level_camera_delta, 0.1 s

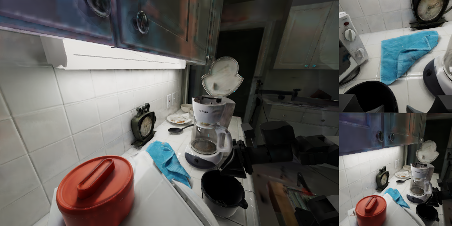R 203 348 360, -86 41 30, 40 17 90, 38. Camera 451, 1 34 94, 100 -2 0

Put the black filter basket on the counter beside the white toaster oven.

R524461492500499500536
